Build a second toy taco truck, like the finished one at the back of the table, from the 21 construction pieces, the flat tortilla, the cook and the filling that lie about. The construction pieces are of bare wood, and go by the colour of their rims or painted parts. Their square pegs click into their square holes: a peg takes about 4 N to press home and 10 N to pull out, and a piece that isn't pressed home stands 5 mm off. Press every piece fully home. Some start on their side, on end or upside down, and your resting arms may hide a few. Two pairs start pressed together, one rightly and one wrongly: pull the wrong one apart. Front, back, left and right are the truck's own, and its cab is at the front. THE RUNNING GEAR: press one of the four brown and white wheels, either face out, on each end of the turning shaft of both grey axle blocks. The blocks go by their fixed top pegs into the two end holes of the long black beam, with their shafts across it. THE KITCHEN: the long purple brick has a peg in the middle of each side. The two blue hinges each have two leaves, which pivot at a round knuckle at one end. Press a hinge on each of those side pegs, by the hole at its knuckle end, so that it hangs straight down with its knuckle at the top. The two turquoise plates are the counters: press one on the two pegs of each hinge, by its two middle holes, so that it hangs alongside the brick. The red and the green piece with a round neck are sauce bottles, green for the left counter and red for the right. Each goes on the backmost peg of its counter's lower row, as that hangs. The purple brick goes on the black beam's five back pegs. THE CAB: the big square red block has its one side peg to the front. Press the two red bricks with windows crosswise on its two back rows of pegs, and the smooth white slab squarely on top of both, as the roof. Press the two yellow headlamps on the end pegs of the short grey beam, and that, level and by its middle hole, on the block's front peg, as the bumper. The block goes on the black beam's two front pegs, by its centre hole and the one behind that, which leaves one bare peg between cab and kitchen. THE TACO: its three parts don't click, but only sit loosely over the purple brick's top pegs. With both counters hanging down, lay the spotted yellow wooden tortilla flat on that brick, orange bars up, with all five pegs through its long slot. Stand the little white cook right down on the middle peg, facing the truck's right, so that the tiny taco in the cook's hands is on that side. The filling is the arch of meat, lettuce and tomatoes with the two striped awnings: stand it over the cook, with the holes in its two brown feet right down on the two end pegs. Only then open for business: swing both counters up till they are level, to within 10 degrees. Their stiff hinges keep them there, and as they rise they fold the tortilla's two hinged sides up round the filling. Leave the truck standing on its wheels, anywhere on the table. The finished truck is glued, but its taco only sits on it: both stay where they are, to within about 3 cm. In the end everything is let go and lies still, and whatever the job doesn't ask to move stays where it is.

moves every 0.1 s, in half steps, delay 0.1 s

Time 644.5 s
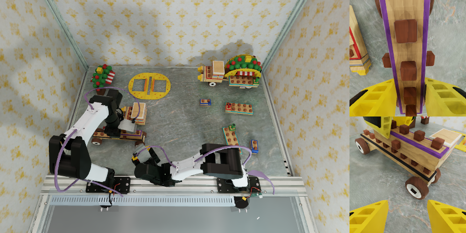C561 R461720326449542575580493559050 L434714348499600496493496400031

R491484499500500511500
R495492498499500507500
R497498499
hold
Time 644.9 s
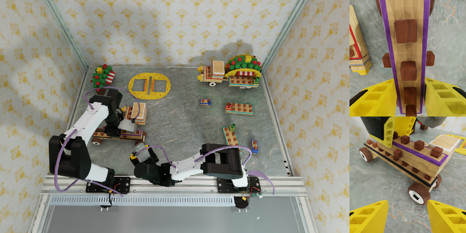C561 R459717326447539575581497558050 L434714348499600496493496400031

hold
hold
L501506502506500500490
L503512503510502498490
L503512501510502498490
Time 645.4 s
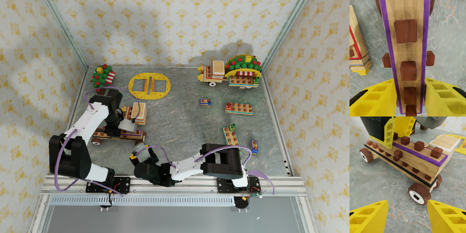C561 R459717326447539575581498558050 L434714348499600496493496400031

L503510497508502499490
L504504498508500499490
L502502499506500500490
L503502497
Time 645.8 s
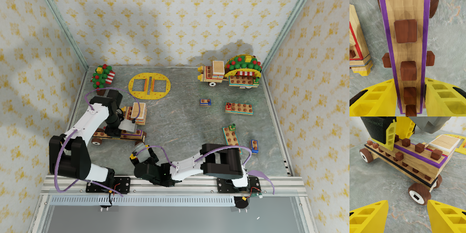C561 R459717326447539575581498558050 L434715349499600498493498400031

L502502495
L500502496
hold
hold
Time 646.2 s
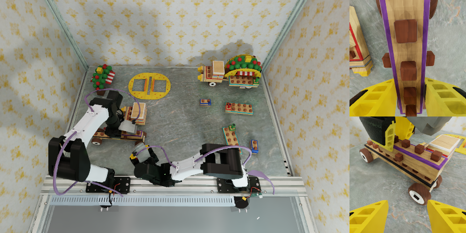C561 R459717326447539575581498558050 L434715348499600500493500400031

hold
hold
hold
hold
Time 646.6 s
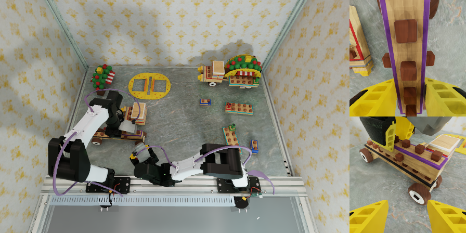C561 R459717326447539575581498558050 L434715348500600500493500400031

L499506498498500501490
L499512498494500500490
L498518496492500501490
L499518498490500502490
L499516498490500502490
L499514498492500501490
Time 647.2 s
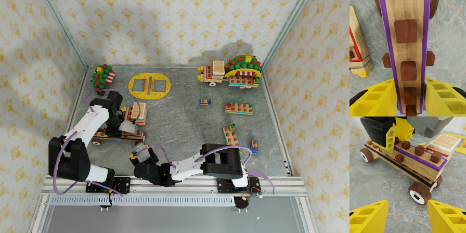C561 R459717326447539575581498558050 L434716348499600499493499400031

L499514498492500501490
L499516498490500502490
L499516498490500502490
L499514498492500501490
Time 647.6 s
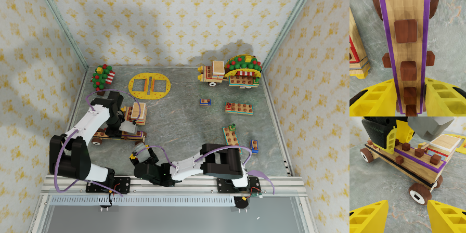C561 R459717326447539575581498558050 L434717348499600497493497400031

L499510498494500500490
L498508496494500500490
L499508498
L498508496494500500490
L499508498
L498508496
L498506496
L500506496
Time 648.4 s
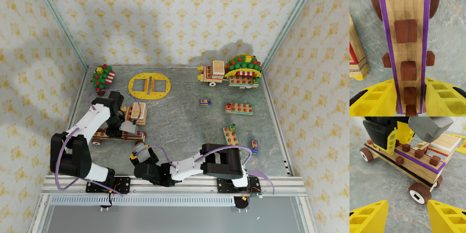C561 R459717326447539575581498558050 L434718348499600496493496400031

L500506496
L500506496
L498506496
L496516491495500504490
L492524486496500506490
L488532481492500508490
L483538475489500511490
L479544470484500513490
L476548464483500516490
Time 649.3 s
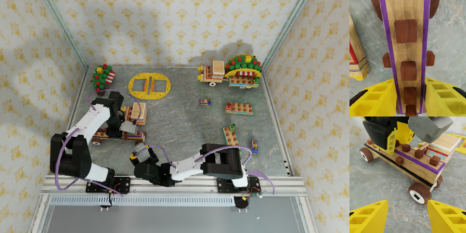C561 R459717326447539575581498558050 L434718348499600496493496400031

L474552463479500517490
L469556457478500520490
L466560451474502522490
L462562447473502524490
L457564440470502526490
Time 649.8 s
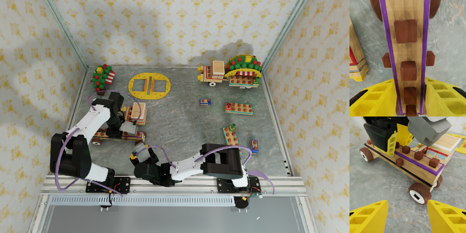C561 R459717326447539575581498558050 L434719348499600497493497400031

L455566434466502527490
L456566436464502528490
L456564436460502528490
L456566436463502525490
L456566436465500521490
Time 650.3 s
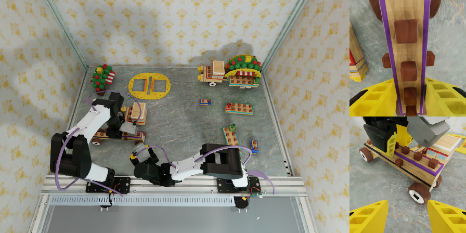C561 R459717326447539575581498558050 L434719348498600496493496400031

L457566435469502524490
L457566435473502524490
L459564435471502530490
L459564435468504533490
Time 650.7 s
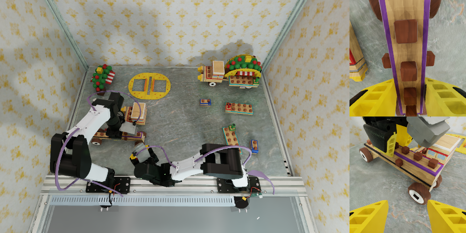C561 R459717326447539575581498558050 L434719348498600497493497400031

L457564435464502533490
L456564438460500530490
L465554448467500520490
L471544458476500515490
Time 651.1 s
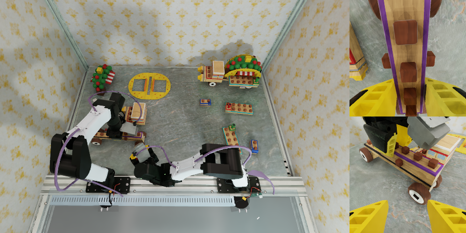C561 R459717326447539575581498558050 L434719348496600497493497400031

L480534467482500510490
L488522477489500505490
L498508490495500498490
L506496500501500493490
L504498498
L503500497
L503500497
L503500497
L503500497
L503500497
L503500497
L505500496
L505500496
L505500496
L505500496
L505500496
L505500496
L505500496
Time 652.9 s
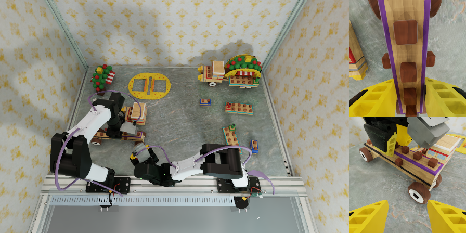C561 R459717326447539575581498558050 L434719348496600497493497400031

L505500496
L505500496
L506500498
L506500498
L506500498
R526484495500500500508 L506486498
R553470491500500500508 L506472498
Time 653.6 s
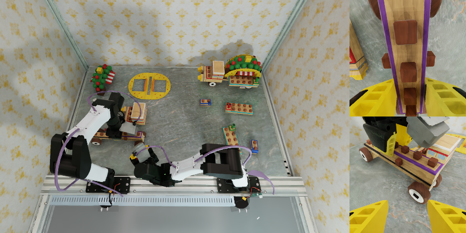C561 R459717326447539575581498558052 L434719348497600498493497400031

R574454486500500500505 L506458498
R554446488 L505458496
R554448499494510511500 L497444497
R566464511486522513500 L487430499499500509490
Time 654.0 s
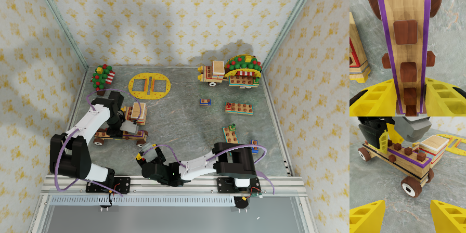C561 R468713325447540575581498559058 L436717347503600496493496400031

R586478522479534511500 L481434501503500512490
R590476534475544513500 L476448506506500515490
R594480543473548514500 L473468503505500517490
R595482551473552514500 L473472503506500519490
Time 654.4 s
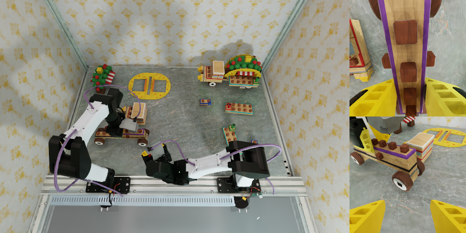C561 R477709326453545576587509548058 L438712347506600494493494400031

R592478554472554516500 L473472509508500518490
R587472552473554518500 L472472512510500518490
R585472551473552518500 L472474512510500518490
R584476549473550518500 L473482509508500518490
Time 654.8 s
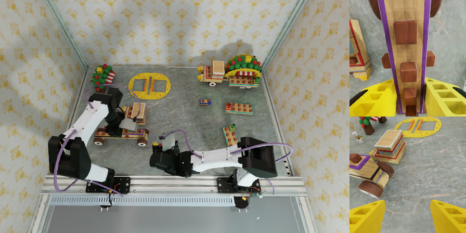C561 R489708335470554579595519523058 L438710347506600494493494400031

R582482546470548517500 L476492506504500516490
R580484544470546517500 L482500503501500513490
R577484543468546518500 L488500503502500510490
R575484544468546518500 L493500503502500506490
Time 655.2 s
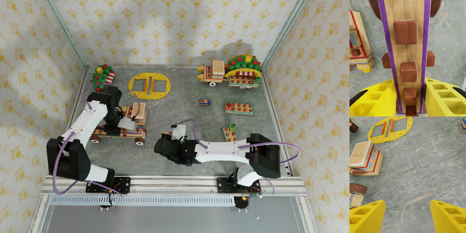C561 R500707343485563576596528496058 L435708347500600496493496400031

R574484542469546520500 L497500503
R574486541471544519500
R571488539470544517500 L503500503
R569488540468542518500 L503500503
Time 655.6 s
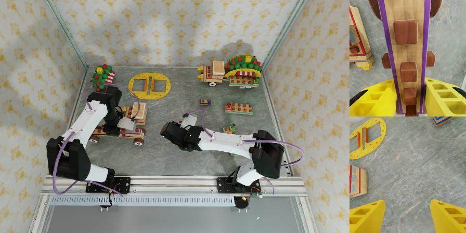C561 R511707352496573568589534469058 L434708347498600496493496400031

R567488541468542518500 L503500503
R567496539468542516500
R563504536467542514500
R561510537464540513500
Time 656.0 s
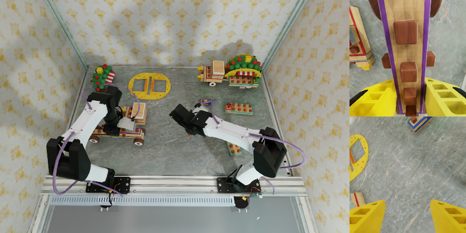C561 R521705361503581558575537445058 L434708347498600496493496400031

R561516537463540511500
R559514538464540513500
R557514537464540513500
R554516536462540514500
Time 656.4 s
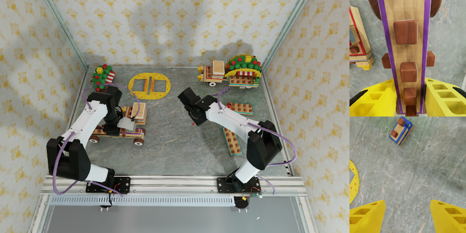C561 R530706371507589545557533425058 L434708347498600496493496400031

R554518536462542514500
R553518534461542515500
R552520530461542515500
R550520531461542515500
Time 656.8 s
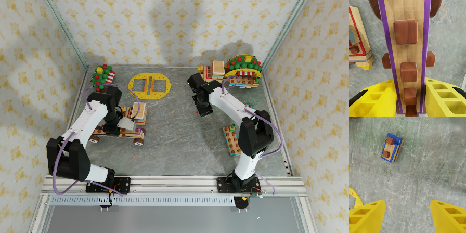C561 R539708382508595530536526410058 L434708347498600496493496400031

R547524528459542515500
R543526530459542515500
R539532531459540515500
R536534528458538513500
